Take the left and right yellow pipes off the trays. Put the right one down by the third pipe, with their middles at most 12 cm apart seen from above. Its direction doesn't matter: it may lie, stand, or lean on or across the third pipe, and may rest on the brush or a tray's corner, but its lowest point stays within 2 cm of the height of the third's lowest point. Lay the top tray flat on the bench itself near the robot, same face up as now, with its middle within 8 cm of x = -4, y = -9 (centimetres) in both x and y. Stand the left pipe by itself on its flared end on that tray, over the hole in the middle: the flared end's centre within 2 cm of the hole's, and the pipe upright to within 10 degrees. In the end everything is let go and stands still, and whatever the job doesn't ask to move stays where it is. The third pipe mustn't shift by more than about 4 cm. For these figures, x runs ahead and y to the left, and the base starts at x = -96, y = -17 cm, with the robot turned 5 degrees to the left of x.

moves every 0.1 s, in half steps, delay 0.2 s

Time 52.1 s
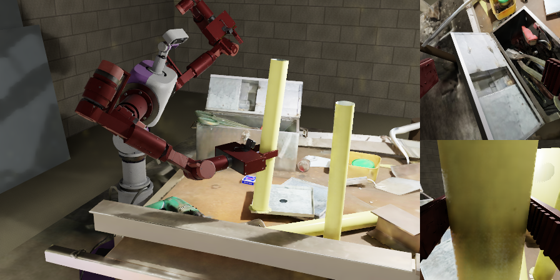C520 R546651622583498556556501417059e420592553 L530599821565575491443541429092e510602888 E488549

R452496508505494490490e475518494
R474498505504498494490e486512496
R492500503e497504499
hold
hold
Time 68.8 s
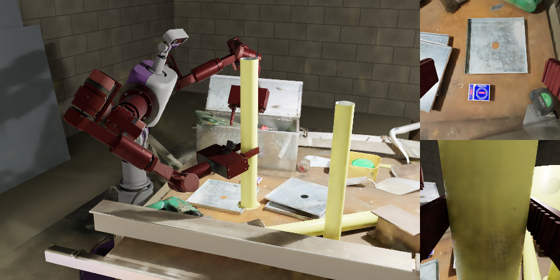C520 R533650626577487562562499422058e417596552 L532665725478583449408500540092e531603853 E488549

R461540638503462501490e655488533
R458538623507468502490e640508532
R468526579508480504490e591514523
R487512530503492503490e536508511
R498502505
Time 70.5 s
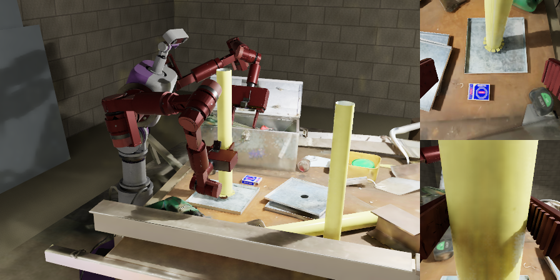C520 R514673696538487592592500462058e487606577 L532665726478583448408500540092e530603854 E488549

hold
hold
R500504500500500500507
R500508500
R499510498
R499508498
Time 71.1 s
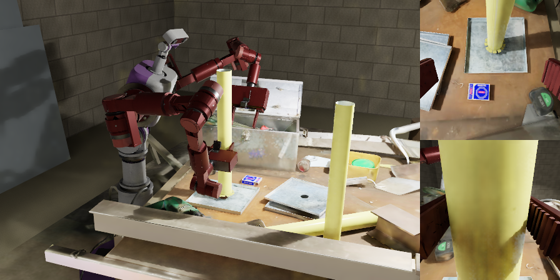C520 R514674696538487592592500462058e488607577 L532665726478583448408500540092e530603854 E488549

R500508500
R498506501
R497506499
R499506498
R500504500
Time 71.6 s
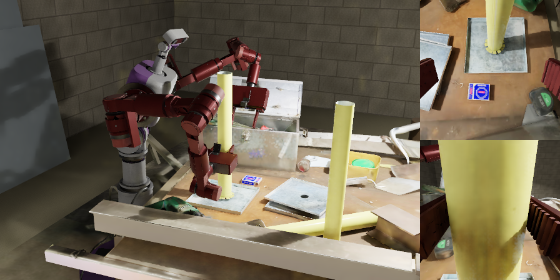C520 R514676696538487592592501462059e489609577 L532665726478583448408500540092e530603854 E488549

R498504501
R499504498
R499504498
R500504500
R500504500
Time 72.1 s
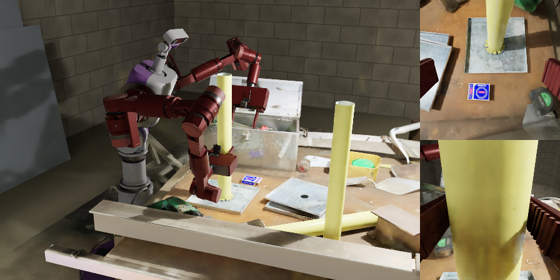C520 R514677695538487592592501462059e490611577 L532665726478583448408500540092e530603854 E488549

R500504500
R498504501e507498508
R498504501e508498510
R499504498
R499504498
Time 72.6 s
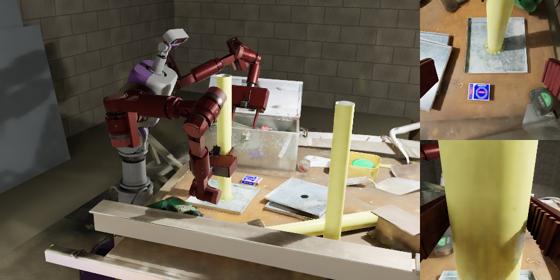C520 R514678695538487592592501462059e491611578 L532665726478583448408500540092e530603854 E488549

hold
hold
hold
hold
R500500500499500498534
R500500500499500498534
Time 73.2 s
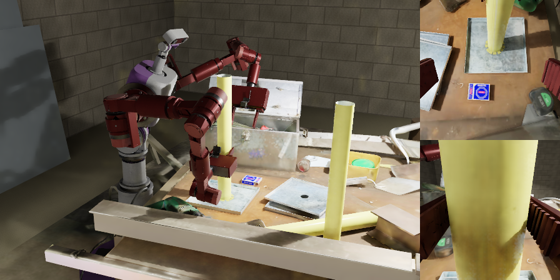C520 R514678695538486591592501462059e491612579 L532665726478583448408500540092e530603854 E488549

R500500500500500500514
hold
hold
hold
hold
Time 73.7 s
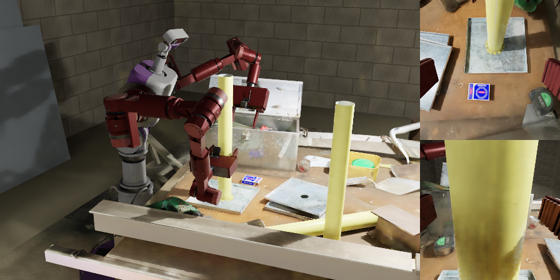C520 R514679695538486592592500462092e490610578 L532665726478583448408500540092e530603854 E488549

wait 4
R491486463e475470483
R465456385497500499500e419416448
R439432339e370388428
R444442373501502497500e383416443
R472474448e447468476
R494494489
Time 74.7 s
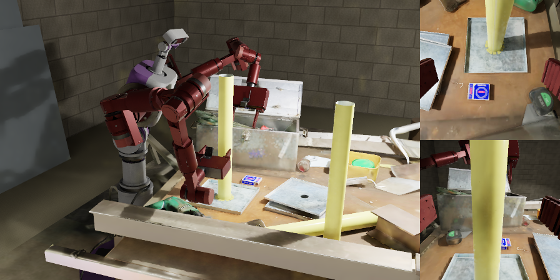C520 R505670672538487592593500462092e476597570 L532665726478583448408500540092e530603854 E488549

hold
hold
hold
hold
hold
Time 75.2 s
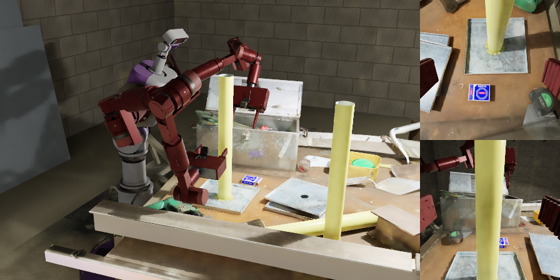C520 R503668668538486591592499461092e469594566 L532665725478583449408500540092e531603853 E488549

hold
hold
hold
hold
hold
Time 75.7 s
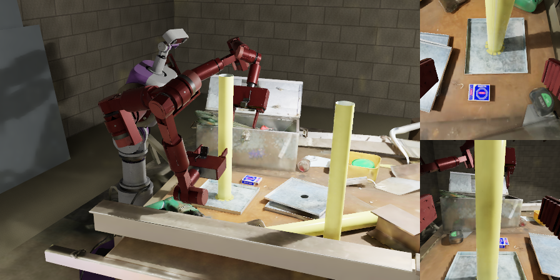C520 R503668668538486591592499461092e469594566 L532665725478583449408500540092e531603853 E488549

hold
hold
hold
hold
hold
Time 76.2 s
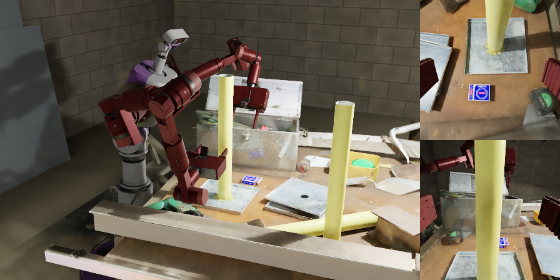C520 R503668668538486591592499461092e469594566 L532665725478583449408500540092e531603853 E488549

done
